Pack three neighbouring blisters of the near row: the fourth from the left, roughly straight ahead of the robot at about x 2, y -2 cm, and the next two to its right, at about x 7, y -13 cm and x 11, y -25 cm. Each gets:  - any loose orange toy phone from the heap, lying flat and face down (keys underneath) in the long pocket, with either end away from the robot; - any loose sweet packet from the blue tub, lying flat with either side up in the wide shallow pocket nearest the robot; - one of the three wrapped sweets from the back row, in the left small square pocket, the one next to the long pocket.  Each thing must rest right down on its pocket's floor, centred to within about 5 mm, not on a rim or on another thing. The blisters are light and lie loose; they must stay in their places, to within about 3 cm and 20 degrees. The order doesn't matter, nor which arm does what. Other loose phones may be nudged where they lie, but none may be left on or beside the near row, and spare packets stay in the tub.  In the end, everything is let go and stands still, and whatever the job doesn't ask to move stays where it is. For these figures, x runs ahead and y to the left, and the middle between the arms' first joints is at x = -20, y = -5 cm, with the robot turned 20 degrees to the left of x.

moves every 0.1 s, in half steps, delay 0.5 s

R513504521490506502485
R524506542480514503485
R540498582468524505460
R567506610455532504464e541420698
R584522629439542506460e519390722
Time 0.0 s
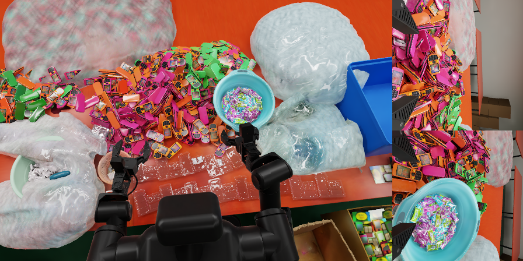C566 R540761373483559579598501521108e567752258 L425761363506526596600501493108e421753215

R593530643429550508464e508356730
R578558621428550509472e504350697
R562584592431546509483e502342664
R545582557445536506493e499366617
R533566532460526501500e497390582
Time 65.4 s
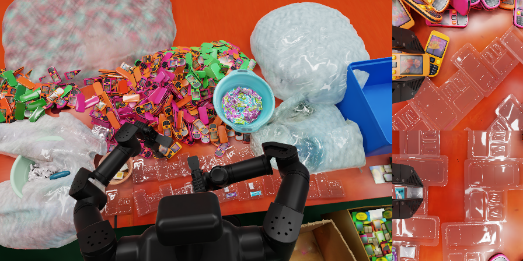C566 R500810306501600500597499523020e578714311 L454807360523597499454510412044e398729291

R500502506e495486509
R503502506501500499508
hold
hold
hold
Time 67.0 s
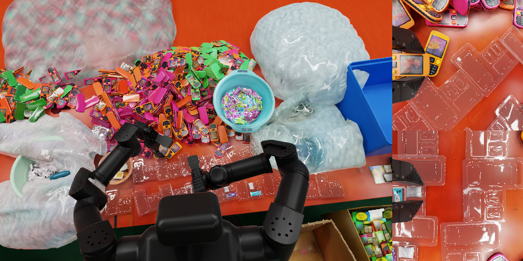C566 R500810307501600500597499522031e578712312 L454807360523597499454510412044e397728291

R511424529518498542506 L538420498461476463490
R514434538521496550506 L540430496457474462490
R521440533521496550510 L541438495457472462490
R524440536521498550507 L541438495457472462490e512492514
R522442532521498550509 L542442490455474460490e507492510
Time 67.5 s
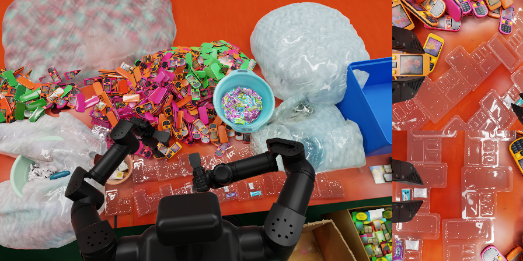C566 R500797309490599504597509524031e588706308 L457792357534593488460502408044e397727291

R525446532520500549506 L538444492457474464490
R523448530520498549509 L541444489455474463490
R525448532520498549507 L544442489455476460490
R526452533520500549509 L542442488455476460490
R526452533520500549506 L542442488455474460490e496526475
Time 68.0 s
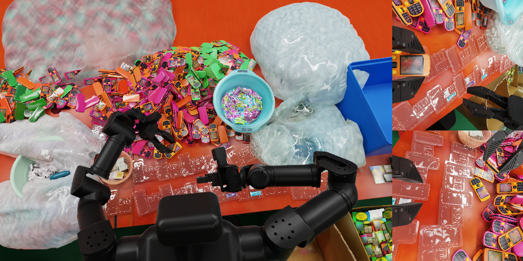C566 R502779319444580522581547535041e613695287 L469775354570564467479474406044e401727294

R522454532518498548509 L544442489455474460490e493530466
R519456532518498548507 L541446486455476463490
R501464531517498543508 L551448484459478464490
R487472529514498535505 L556450481462480467490
R474488516508496518500 L552468483480490481490
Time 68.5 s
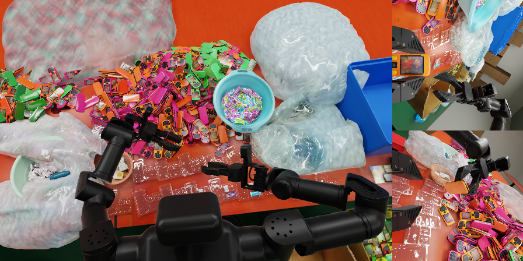C566 R505762328413539531550571549052e621690270 L481759351593518469484443420044e404733290

R468504508 L542488485496498493490
R479504505e495518506 L525492494
R493500502e498510496 L508496497
hold
R503502497
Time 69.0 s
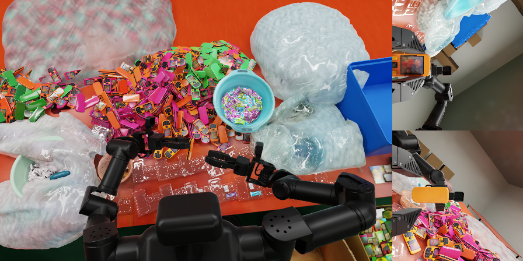C566 R505752335405504532524576560061e620695274 L492748348598485485479424439044e405741281

R503502500
hold
hold
R490502502
R479502505
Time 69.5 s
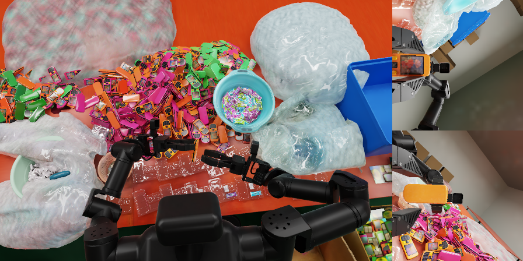C566 R501753336405503532522576561061e618698277 L496747346597483486478424439044e407744279

R471502508500500503495
R469502509500498503495
R475504506
R482500505
R485500505
R486500506
R490498505
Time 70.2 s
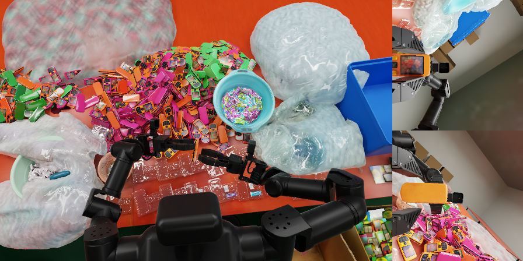C566 R497753338405502532522576561060e616700279 L496747346597483486478424439044e407743279

R494498503
R497498503500502500460
R499498501500500500460
R499498499500500500460
R499500499500500500460
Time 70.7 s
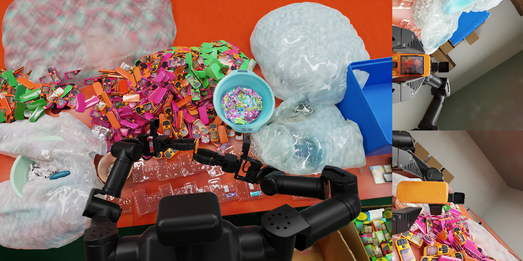C566 R493754339405502531521576561057e614702282 L496747346597483486478424439044e407743279

R499500499500500500460
R499500499500500500460
L501498499500500500515
L501498499500500500515
L501500499500500500513
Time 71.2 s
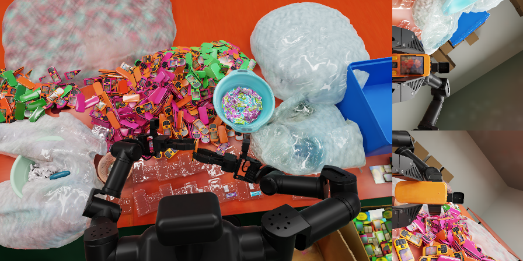C566 R492754339405502531522576561044e614702282 L496747346598483486478424439044e407743279

L499504501499498501506
L499504501
L499504501
L499506501
L499506501
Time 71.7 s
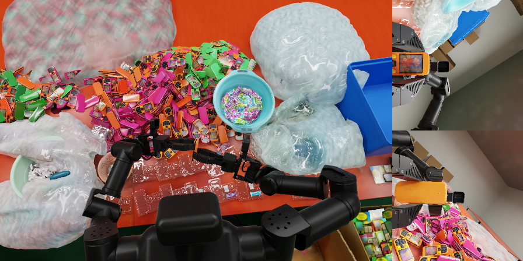C566 R492754339405502532522576561044e614703282 L496746346597482486477424439056e407744279

R508498497 L489506503
R518498495 L480506506
R538500492 L461506512
R551500487 L448506517
R569524477490504479490 L434526526506498520500
R575546467482508458490 L427544530510496539500
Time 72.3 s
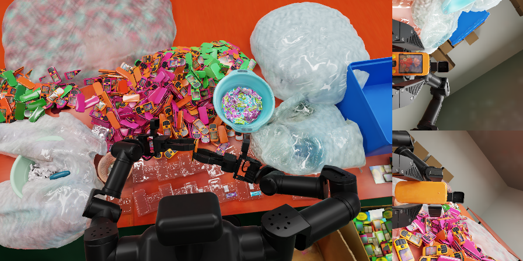C566 R492754339405502531522576561044e614702281 L496746346597482486478424439057e407743279

R580550465479510450490 L446552528514492555500
R575552464479510447490 L474558522516492562500
R574552465479512444490 L488556513517494563500
R573550464477512445490 L486556515517494563500
R571550463477510445490 L488554513517494563500
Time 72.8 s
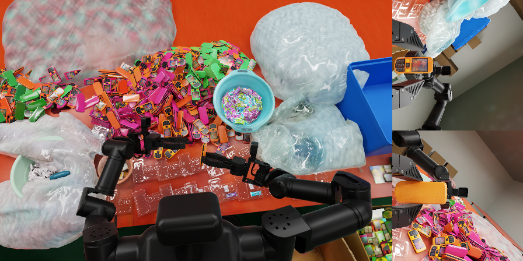C566 R506759333407519533535576554044e620694272 L482751351599496487489423437057e400739281

R571552466477508445490 L489554514517494563500
R570552464477508445490 L489554514517494563500
R567554464477508445490 L489552514517494563500
R564554461476508447490 L489552514516496562505
R564556461476508447490 L491552516517496560505
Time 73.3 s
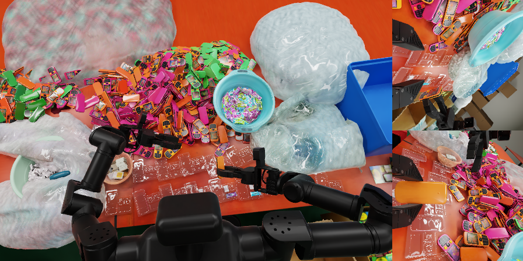C566 R524775323431565531572561534044e624683259 L477766355588547497531437429057e393732283

R559566467479508452490 L491554516516494562505
R550574467480506460490 L477562522517492569500e543440571
R526564478488504478490 L471572525519490573500e563450568
R504550493497502494490e489534512 L468582525519490576500e588470558
R501526499e497520497 L468578522513494556500e565478539
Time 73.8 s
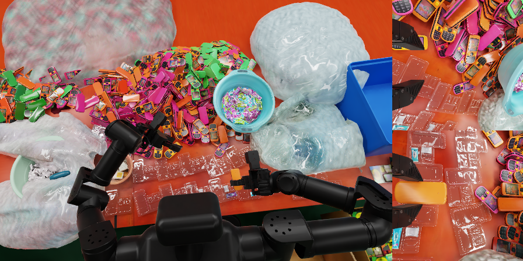C566 R546792311482597515598516515044e623686266 L474782359544589513563480425061e400728292

R501510496 L474568516507496531500e533484523
L482536508502498510500
L487510505
L496500504
L496500504
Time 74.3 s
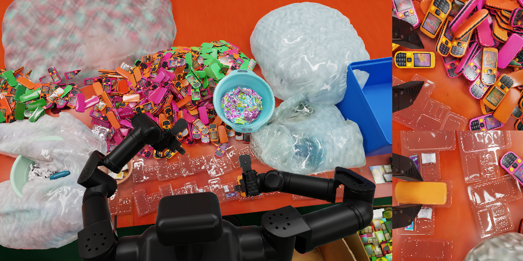C566 R552805307500600507599499512044e619695276 L471797363500597526568519429063e409721302

L496500504
L496500504
L494500503
hold
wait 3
R501512499 L500512503
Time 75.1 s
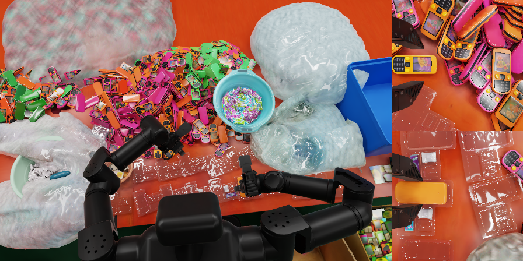C566 R552805307500600507599500511044e619696276 L468802364496596526567522429063e412720304

R501522499501498501490 L499522507
R498520496 L499530504497500500491
R498514496 L500530506497500500491e503478514
R499512499 L497528506497500500493e502476513
R500514497 L487526507
R500510497500500500514 L492520506
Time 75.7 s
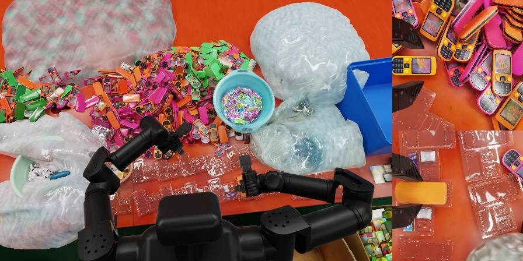C566 R552807308499600508599500512044e618697276 L468804365496596526568522430063e412719305

R499508499500500500509 L499516501
R499504499500502500508 L500510500
L500506500
L501504499500500500460e497488506
L501502499500500500460e496488504
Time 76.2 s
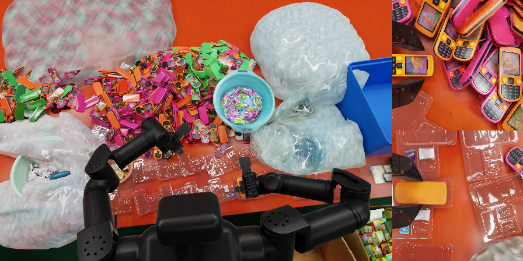C566 R552810307499600508599500512044e618698276 L467810367496597525568521429055e413717306

L494500503501502501460
L496502502501500501460
L497502500501500501460
L499502499500500500460
hold
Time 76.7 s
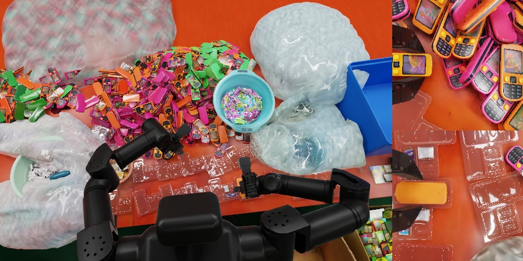C566 R552811307499600508599500512052e618698276 L468812366496597525568520429044e413716306

hold
hold
hold
R500490500 L501492499
R500482500 L503484497
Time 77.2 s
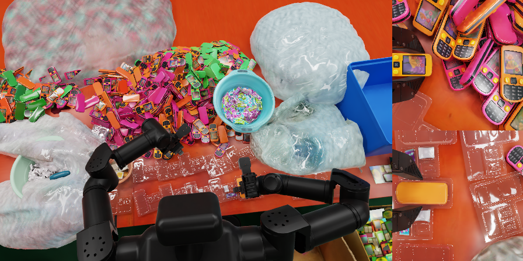C566 R552811307499600508599500511052e618698276 L467812367496597525567521429044e413716307

R502466504 L507462496
R502454507 L511444497
R486434517507496513500 L521424492497502477490
R472420526512494525500 L528412485492506456490e419454487
R461424535519494538500 L521414487489506445490e403458472
R452434542524492547500 L525424485487508441490
R453438538525492549500 L524434481487506441490
R454438539524494547500 L525434480487506438490
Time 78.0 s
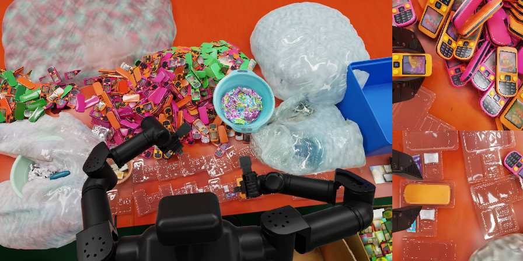C566 R550802307495600508599504513052e620693272 L470802363502597522568515428044e407713305

R453442532523494549505 L522436477487508438490
R454444534523492549505 L519438480486506440490
R456448532521492548506 L521438481486506440490
R456448535521494548500 L519440482486506440490
R451448531521492548500 L519442482486506440490
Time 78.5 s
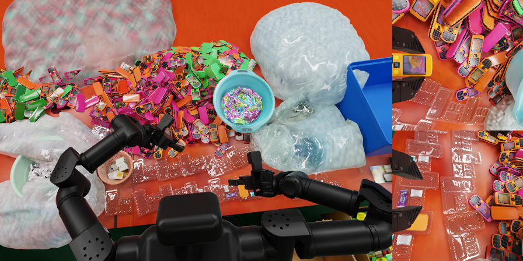C566 R537785315457587523590537524052e624681261 L476784359549586510561474425044e390708298

R450450530523492549500 L519440482483506440490e515552481
R447450533523492549500 L524440481483506440490e527558487
R444452530520490549500 L525436482484504438490
R439460530518490542500 L532444481486504442490
R437470529515494534500 L539448479486504448490
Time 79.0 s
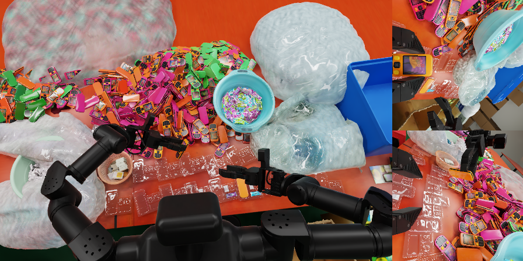C566 R523769325421552534562567541058e624680258 L483767353589545495528437427044e383713290

R447486518508496518500 L543470483492502471490
R461502510 L542490488497500492490
R482502508e496516502 L524492495
R496498504e500508494 L510494498
R503502503 L502496504
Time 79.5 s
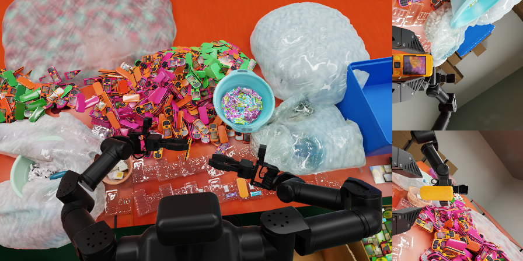C566 R506754334406504533524576560058e621694270 L491749346598487486481424438044e390725287

R503504500 L503496503
L501496501
L501496501
L501496501
L501496501
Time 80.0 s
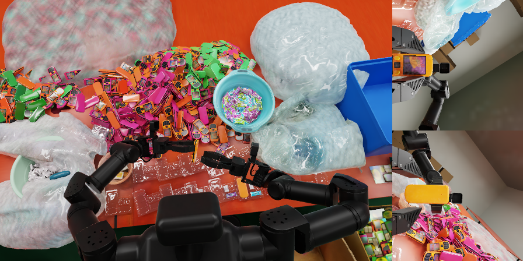C566 R501754335405502532522577560058e618700274 L496748345598483486478423439044e393729287

L501496501
L501496501
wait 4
R479500508500498497500
R458502515
R458494512
R472498504
R483500503
R483498503
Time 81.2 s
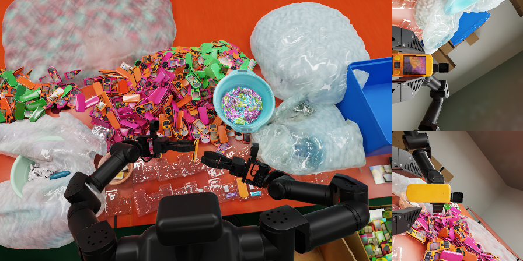C566 R500755336405504532523577560058e618701275 L496748345598483487478424439044e393729287

R489498503500498500496
R490498502
R496498502500498500460
R496498499500500500460
R497498500500500500460
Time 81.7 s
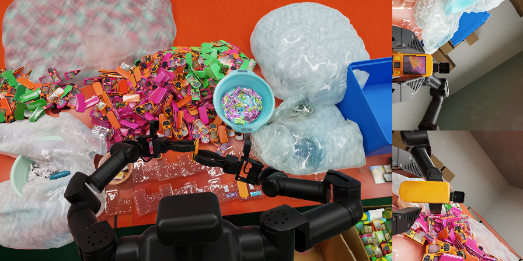C566 R494755337405504531523576560058e616703278 L496748345598483487478424439044e393729287

R499498501500500500460
R497500500500500500460
R497500500500500500460
L500500500500500500515
L500500500500500500515
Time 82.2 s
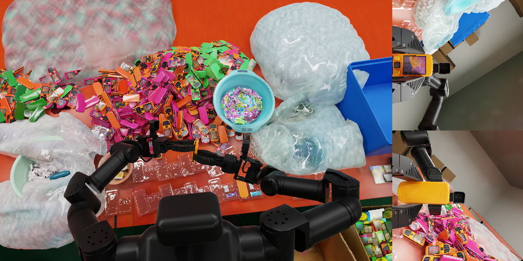C566 R493755338405504531523576561044e615704279 L496748345598483487478424439044e393729287

L500500500500500500513
L500502500500500500506
hold
hold
hold
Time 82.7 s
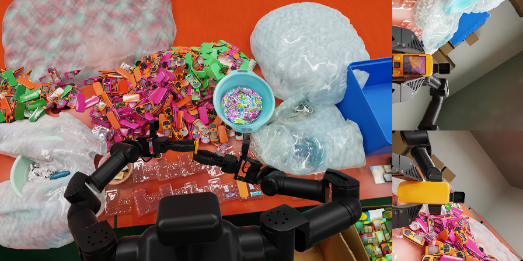C566 R493755338405504531523576561044e615704279 L496747345598483487478424439048e393729287

hold
R510498498 L490502502
R518498495 L482502505
R535500489 L462506511
R545502482498500496490 L447506516
R532526469489504473490 L417514523507490513500
R511546453483506457490 L396520528515480525500
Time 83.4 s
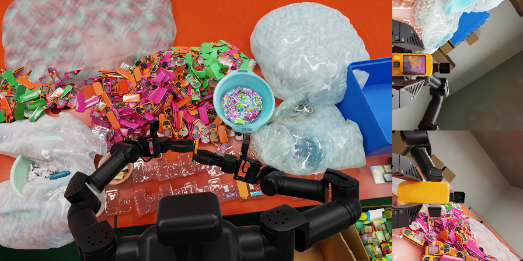C566 R493754338405504531523576561044e616703278 L496747345597482486478424439057e392729286

R491546445480504451490 L399520528522468538500
R484552444479504447490 L418518519525464543500
R479546447480504448490 L428516506527464545500
R476546447480504448490 L429518508527464545500e435452414
R470546444480504448490 L431518506527466545500e447452419
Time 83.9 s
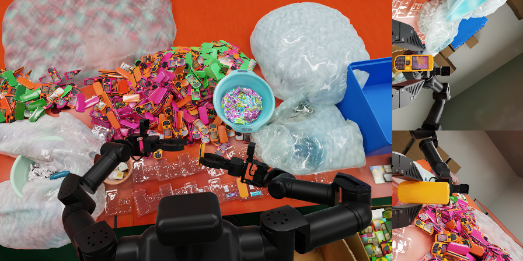C566 R500760332408523533538574555044e619698274 L479750349599491493489425434057e385724282

R467546444482502450490 L429516508527464545500
R466548443479502450490e422592580 L429516508527464545500
R467550444479504450490e397602579 L432518505527464545500
R467554444479504450490 L438516505525468540500
R469560443477504448490 L445518500522472538500
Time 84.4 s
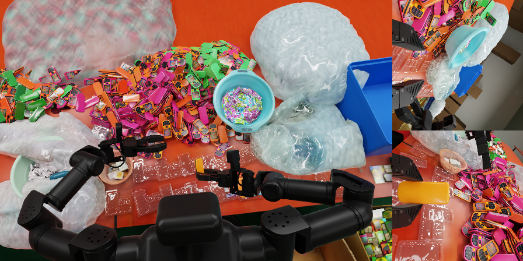C566 R498777319436572528576553536044e614700279 L458757355590530530542450424057e367711264

R472564451480504454490 L460514498515478528500
R475568457483502459490 L476510496509486517500
R487560473491502478490 L487504499503494508500
R491546489e473498513 L497502497
R503526497e495488514
